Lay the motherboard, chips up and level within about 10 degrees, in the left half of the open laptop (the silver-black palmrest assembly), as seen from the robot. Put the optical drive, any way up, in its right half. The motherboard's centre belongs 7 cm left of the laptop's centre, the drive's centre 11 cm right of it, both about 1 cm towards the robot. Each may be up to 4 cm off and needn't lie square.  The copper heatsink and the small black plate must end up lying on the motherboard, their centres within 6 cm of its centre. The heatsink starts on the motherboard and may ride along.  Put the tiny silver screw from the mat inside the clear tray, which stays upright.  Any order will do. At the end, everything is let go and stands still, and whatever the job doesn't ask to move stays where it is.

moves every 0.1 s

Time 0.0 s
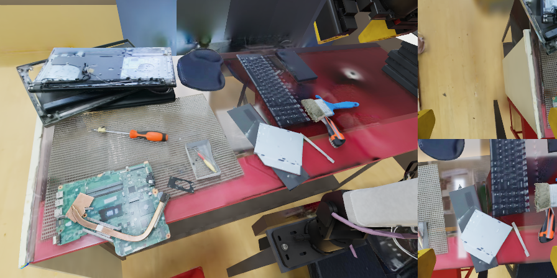C552 R567541347488590543597500526094 L380538296487588545597501525095

R504511495497501504490 L514505503501504499493
R508522490494503508490 L528509506502508499493
R510531486492504511494 L540513508503511498500
R505522487494502510500 L532506506504508499500
R502519488496501511489 L530504508505506499493
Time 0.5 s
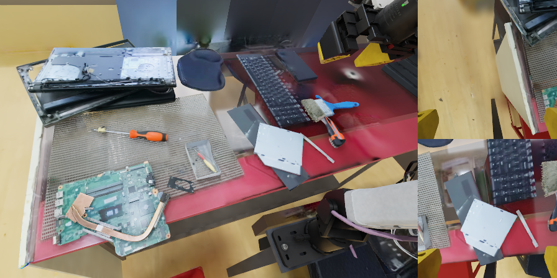C552 R571551343484592535598510519083 L391543298495589546599499513087

R502520488496500513489 L532505510506507499493
R504527484494502515494 L539510511505509498500
R501520487495500512500 L530507508505506498500
R500520487496500512489 L529505509505506498492
R500521487496500513489 L532506510506506498492
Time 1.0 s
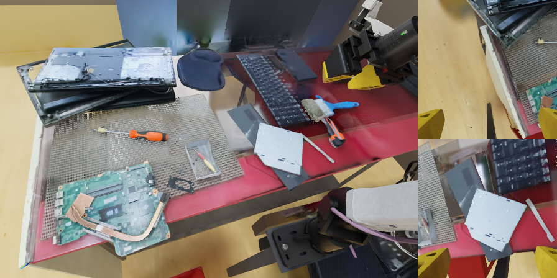C552 R575561339474592528596524513067 L405548301503587549600497500077

R504528483494502515494 L539508511506509497500
R501521486495500513500 L530506509505506497500
R500520488495500513489 L529504510505506497493
R500523488494500514489 L532505511506507497493
R502530484492501516494 L540509511506509497500
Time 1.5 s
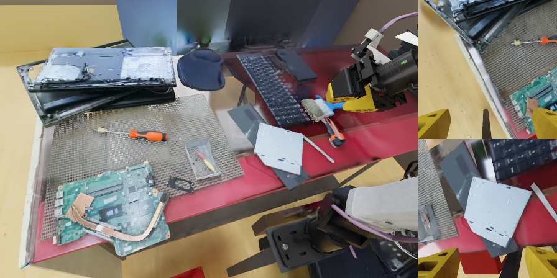C552 R579570335465590524593535506054 L417552304510586551599495488068

R500524487493501514500 L531506509505507497500
R499523487494500514490 L531505511505506497492
R500523488494501514490 L533505513506507497492
R502529484492502516494 L541510513505509497500
R500522487494501514500 L532510511503507498500
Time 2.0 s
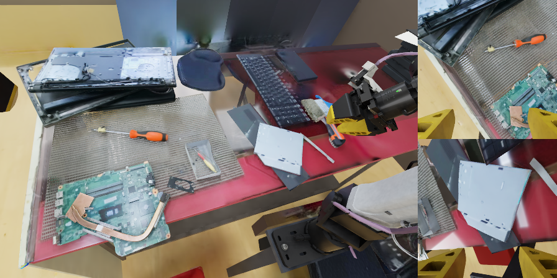C552 R583583329452586515587549495044 L433557307521583552596494472061

R497522489495501513493 L532509513504507497493
R495523490496501513493 L534508513505507497493
R495530489494502514500 L541511513505510497500
R495523491495502512500 L534509511504508497500
R491526495497501510500 L533509513504507497492
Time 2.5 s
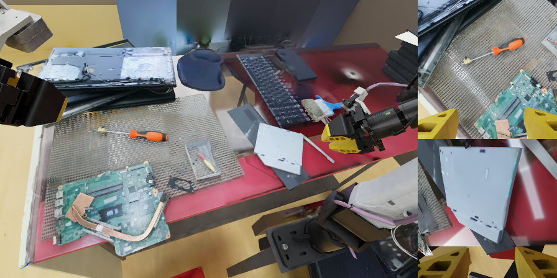C552 R584594326444582510581557489037 L446562310528581551591493460053

R488529498499501509500 L536508513504508496492
R485537498498502510500 L543511513504511496500
R487529499498502508500 L535509510503508497500
R491515501500502506500 L535509510504509496493
R493502502501501504500 L539508510504510496493
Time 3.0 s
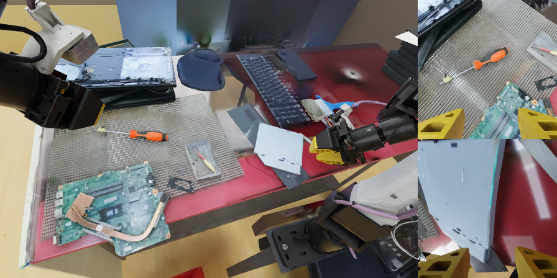C552 R583606326441580510579560488037 L459566314535579550587493451042

R491498500500501505500 L545511511504512496500
R490497497498501506500 L537509509503511497500
R489496496497501507500 L538506510505511496492
R488496495497501507500 L541501511506512495492
R488496495497501507500 L549503512507514494500
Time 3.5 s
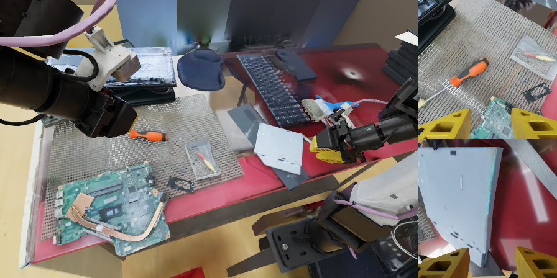C552 R583606327441580511579560489037 L472574316542578546580492440033

R488496495497501507500 L541500511506512495500
R488496495497501507500 L542498512506512494493
R488496495497501507500 L544495513507513494493
R489496494496501506500 L551497514507515494500
R491497494496501505500 L542498510506513495500
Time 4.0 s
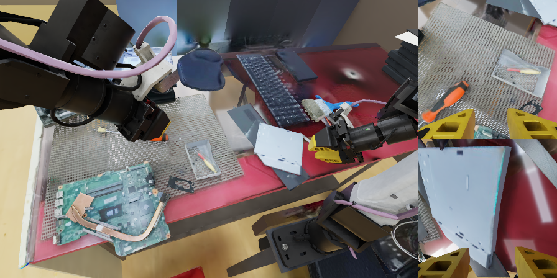C552 R582606327439578511577562488037 L486579320550576542571492430027

R494498495497500504500 L542500510506513495492
R496499495497500503500 L544500510506513495492
R496499496498500502500 L551501512506515494500
R497498496 L542499509505513494500
R497498496 L541500508505513495493
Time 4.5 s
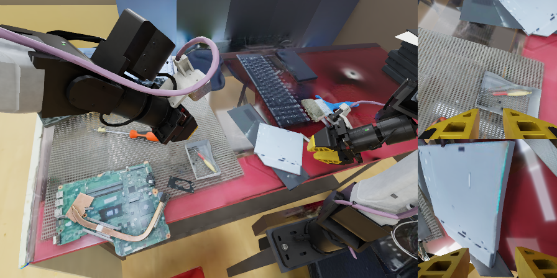C552 R581606326438577511576563487037 L500584323557573537561493421018

R497498496 L543500509505514495493
R498498497 L551502510506515494500
R498498497 L542502506505513495500
R498498497 L541504504504513495495
R498498497 L543503506504514495495
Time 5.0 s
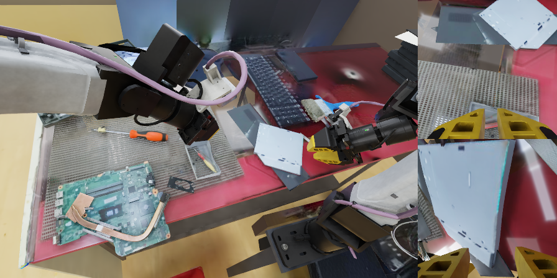C552 R581606326438577511576563487037 L512587326563571532551494414010

R498498497 L550503509505516495500
R498498497 L541504505504514496500
R498498497 L537511502503514496494
R498498497 L535517501503515497494
R498498498 L539520504503516497500
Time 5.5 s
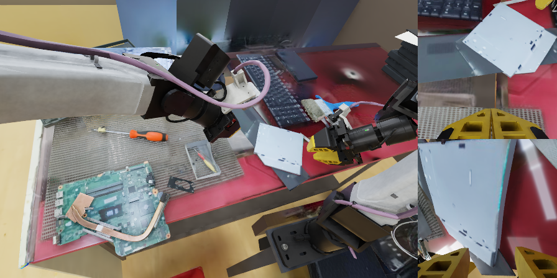C552 R581606326437577510576564487037 L526591331570567526538496408000

R499499498 L532518501503514497500
L524519498502512498500
L516518496501511498500
L515516499502510497500
L513516499502509497500
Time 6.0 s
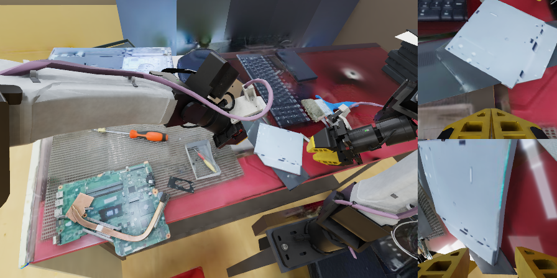C552 R580605325437577510576564486037 L534601332573566519527498404000

L512513500502507497500
L512508502502506496500
L512504503502506496500
L511503503502506496500
L511504501502506496500
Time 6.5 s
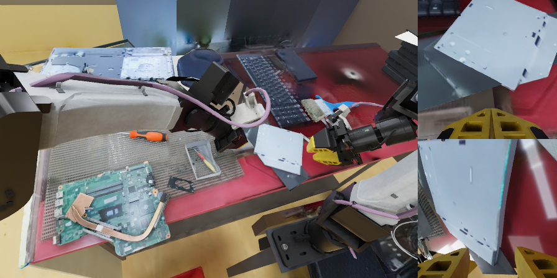C552 R580605325437577509576564486037 L536605333574565516523499403000

L510506500502506497500
L509505500501505497500
L508502500501504497500
L507500500501504497500
L507498499501503497500
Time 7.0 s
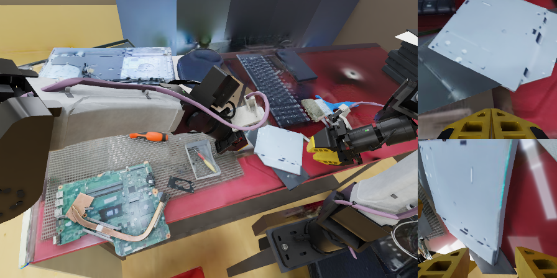C552 R580605325437577510576564487037 L537607333574565515521499402000

L506498500501503497500
L506499500501503497500
L506499500501503497500
L506499499501503497500
L506499499501503497500
L505500499500503498500
L505500498500503498500
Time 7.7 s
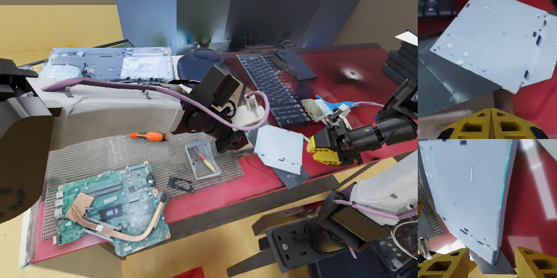C552 R580605325437577510576564487037 L537607333575564515521500402000

L505500498500503498500
L505500498500503498500
L505500498500503498500
L505500498500503498500
L504501499500503498500
L503501500
hold
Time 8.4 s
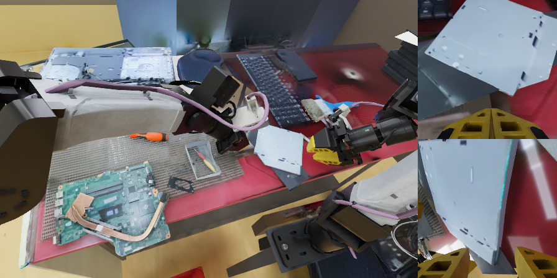C552 R580605325437577510576564487037 L538607332576564513518499402000

L502499500
L502498501
L502498501
L501499501
hold
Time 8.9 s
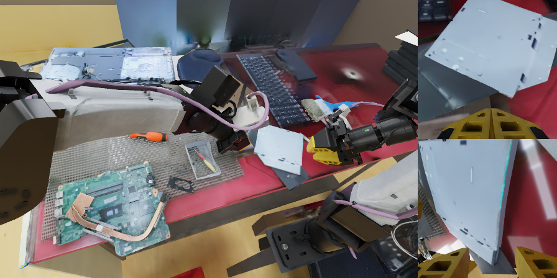C552 R580605325437577510576564487037 L538607332576563513518499402000

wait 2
R498506501 L501510500
R495513501 L502519499
R494519502 L502524499
R494523505 L501526498
R496524507 L501523497
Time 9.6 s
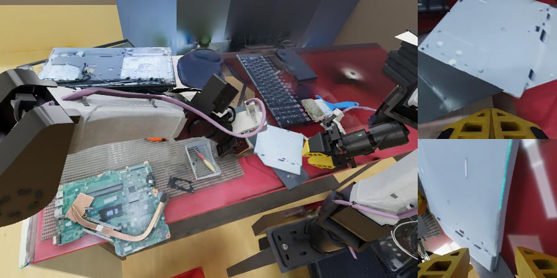C552 R577609324436577508576564487037 L539612333577562514518500402000

R497524508 L501520497
R497517508 L502514496
R496511509501501500500 L503514495
R496510507 L503513493498499501500
R496510506500500499500 L505513493
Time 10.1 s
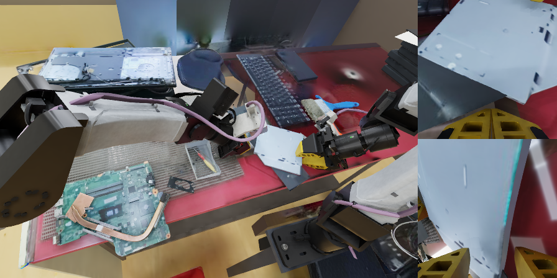C552 R575611325435575510574566487036 L541613334579560515517501401000

R495509505500501500500 L505513492
R495508504 L505513493497499501500
R494507504 L505513493497498501500
R494507504500500499500 L505513493497498501500
R496502503501500505500 L503512494497498502500
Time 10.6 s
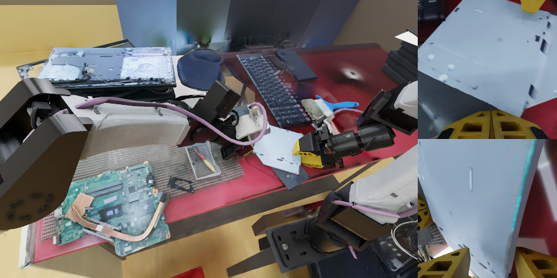C552 R573611326434574510573567486036 L543613333580558515517502401000

R496496503501500511500 L503511494497498502500
R496490503502500518500 L503511494497498502500
R494484504502500523500 L503509494498499502500
R492478504502500526494 L503508493498499502500
R490473503502501526494 L503508493498499502500
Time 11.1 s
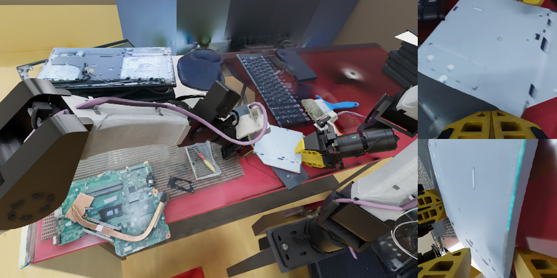C552 R573609327422562510561578487033 L543613333580558515517501401000

R486467503501502523492 L503507493498499502500
R484464501499503520495 L503506494
R484468501497502516500 L503506494
R488477500497502512473 L503506494
R493485501498501507473 L503506494
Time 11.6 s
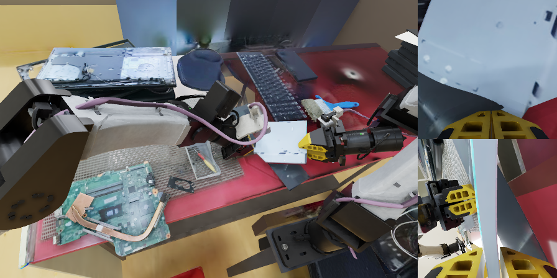C552 R570601327413547513546588488011 L543613334580558515517502402000

R495490502499501505489 L503506494
R499497501498500501491 L503506492
R500499501497500500491 L502506493
R500499501497500500491 L499506496498499501500
R500497501498500503491 L494502500498498501500
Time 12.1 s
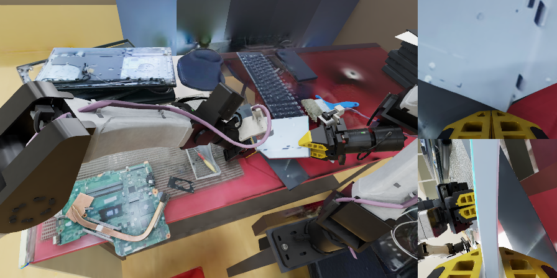C552 R569599327412545513544589487010 L545613332580558514516502401000

R501495500499500505491 L491500501
R502494500500500507491 L489498501
R501494500499500507492 L489498500
R501493500499500507492 L488496499498498501500
R501492501500500508491 L486494499498498502500
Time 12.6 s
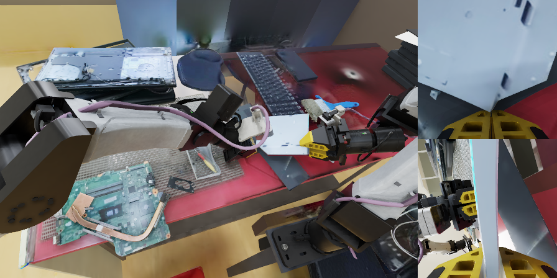C552 R569599326410542512541591489010 L545613332581557515516503401000

R502491501500501508492 L484492500497498502500
R502491501500501509492 L483490501497498502500
R501491501500501508492 L484489502498498502500
R500493502499501507492 L486489502498498502500
R500494502499502506492 L489489502
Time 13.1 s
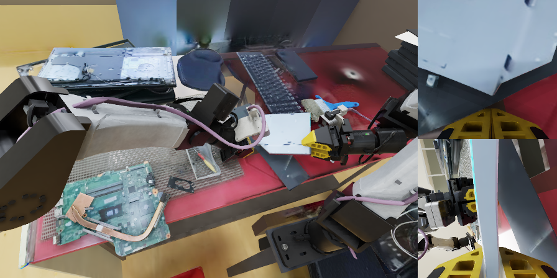C552 R570597326408538512537592492010 L543613332581557514516502401000

R500495502498502505492 L490489501
R500495502498502505492 L490489501
R500495502497502505492 L490489501
R500495502497502505492 L490489501
R500496502497502505492 L490489501
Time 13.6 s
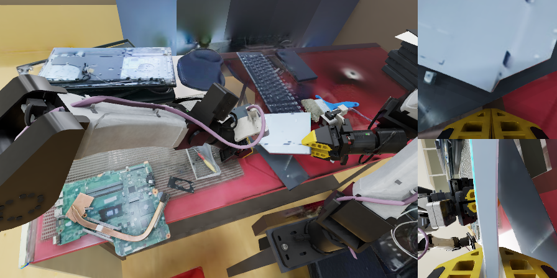C552 R570597326408538513537593492010 L542613331580558514516501401000

R500496502497502505492 L492489502
R500496502497502505492 L496489503
R500496502498502504492 L499490503
R500496502498502504492 L500490502
R500496502497502504492 L500489503
R500496502497502504492 L501489502
R500496502497502504492 L501489502
R500496502498502504492 L500489502
R500496502497502504492 L500489502
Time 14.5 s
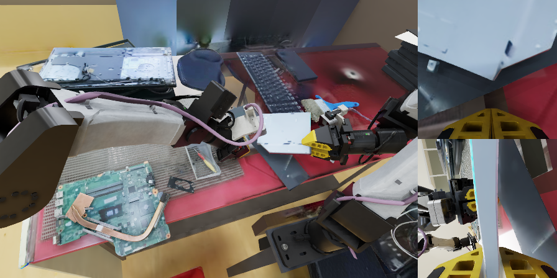C552 R570597326408537513536593492010 L540613331579560514517500402000

R501496502498502504492 L501489502
R501497502498501504492 L501489503
R501497502498501504492 L501489503
R500497501498501503492 L501489503
R500497501498501503492 L501489503
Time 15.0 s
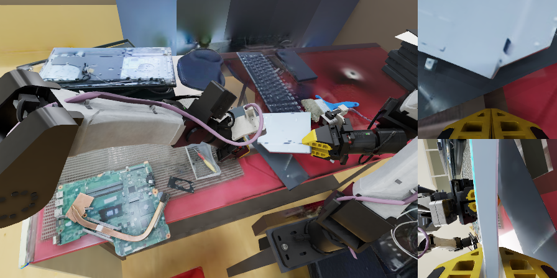C552 R570597327408536513535593491010 L540613331579560514517499402000

R500497501498501503492 L501489503
R500497501498501503492 L501489502
R500497501498501503492 L501490503
R500497501498501503492 L501492502
R500498501 L500496502
L500498502
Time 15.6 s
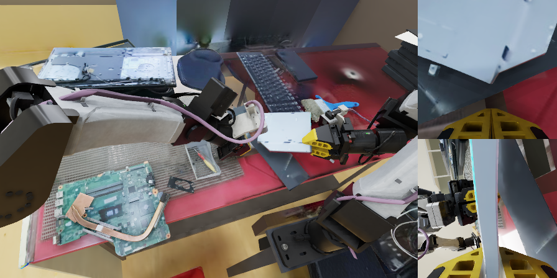C552 R570596327407535513534594489010 L540611332579559514517500402000

L500498502
L500498502
L500498502
L500498502
L500498502
L500498501
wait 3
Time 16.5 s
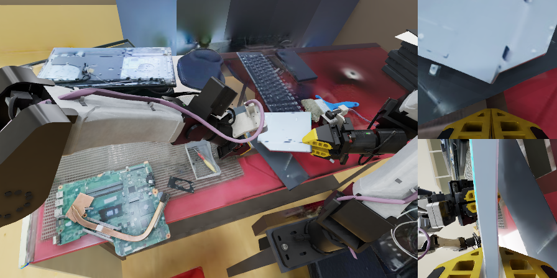C552 R570596327407534513533594489010 L540610332580559514517500402000

hold
hold
hold
hold
hold
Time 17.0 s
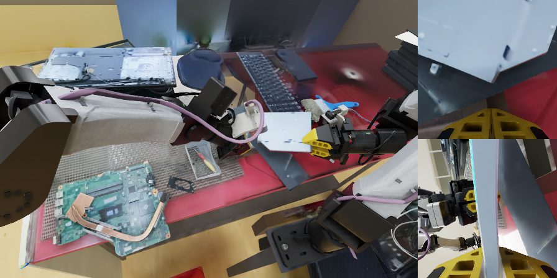C552 R570596327407534513533594489010 L540610332580559515518501402000

hold
hold
R500495500501502499492 L493487501501500499500
R500490500502503498492 L486474501502501498500
R499487500503504498492 L482463503503501497500
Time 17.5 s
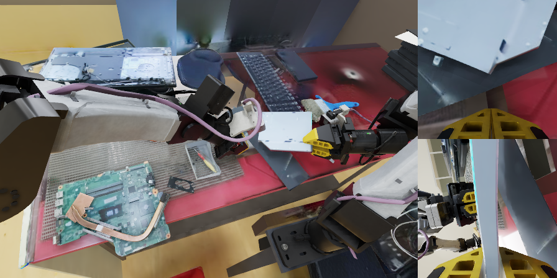C552 R570596327407534515533594490010 L537607332579559516519501402000

R496476501503508497492 L473455498503502500500
R493468501502512497492 L464456489502504504500
R488463505501516498492 L461470476499506509514
R484461510499519499492 L462483470497508513507
R484469512498517501492 L470498471496508513500
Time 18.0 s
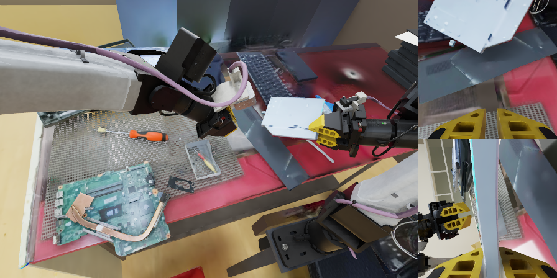C552 R567583328413539530537592488010 L524587329578560518518507402007

R477479520498511503492 L472512469494508516505
R473488528499506504492 L472519469493507518510
R468493534501504504492 L471519468493507519506
R479494529503504503492 L477515474495506515500
R480492533506505503492 L477513473496506516510
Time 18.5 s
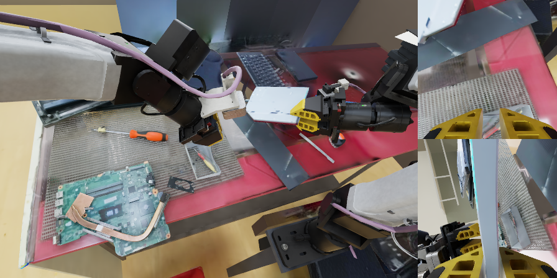C552 R555579334412538530534592481010 L516588321568572511511505401016

R479491537507504503492 L475513472496506517510
R470490540508502503492 L473515467496506519506
R478487535509502503492 L479514471496506515500
R479484539511503503492 L478514470496506516510
R476482541512503503492 L477514471495506517510
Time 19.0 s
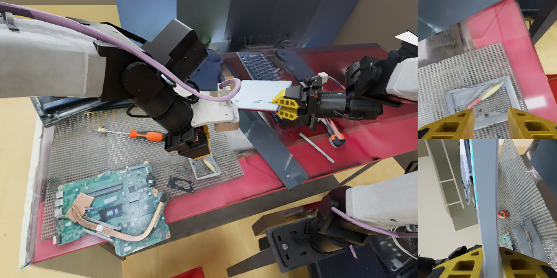C552 R545580342411536529530593477010 L508588314557582507507504400030

R469481543513501503492 L473515468495506519506
R477481537513501502492 L478513472495505515500
R479481541514503501492 L478517475496505515507
R476483543513503501492 L478522478496505515507
R468481546515502501492 L477527478495506516500
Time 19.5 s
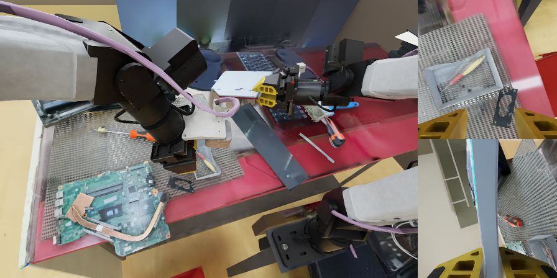C552 R534580350409533526527593475010 L502591307544590504503503400040

R475478540516502501492 L481523480495505513500
R475472543518504501492 L486530487496505511500
R471468545519504502492 L489539493496504509500
R464469547519503503492 L491548498497504508500
R471471539519502503492 L493545499496504507500
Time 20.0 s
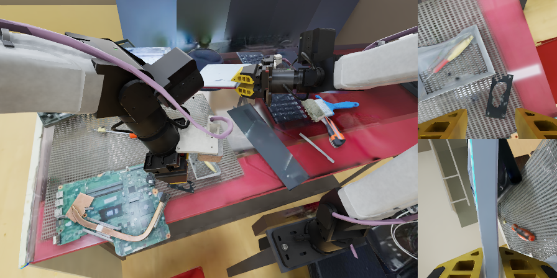C552 R522580358408533524527593475010 L498598305538593502499503400040

R471470537519504504492 L495538497496503507500
R466469536519506505492 L496527496496503506500
R457468538518506506492 L495521496496502505500
R465468533518506506492 L495520495496502505500
R466466532518507507492 L495520495496502505500
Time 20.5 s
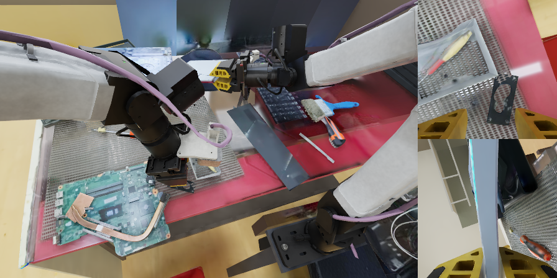C552 R509582364408532523526593474010 L499601306537593502499503400040

R464464531518509509492 L495520494495502505500
R456465532518509510492 L495521494495502505500
R463464527518508509492 L494521493495502505500
R463462526518509510492 L494521493495502505500
R462463526517510511492 L494521493495502505500
